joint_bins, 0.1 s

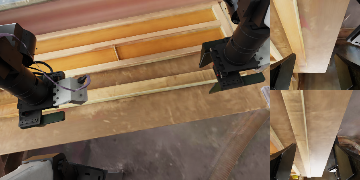R joints 14 106 85 -69 0 84, 321 -111 113, 1 1 -100, -94 -35 -1, 78. L joints 18 69 50 -71 0 87, 155 318 110, -1 0 -100, -93 -36 1, 78. Camera 56 -5 572, 39 17 -91, 20 -98 -10

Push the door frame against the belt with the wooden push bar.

128 128 128 128 128 128 230 128 128 128 128 128 128 230
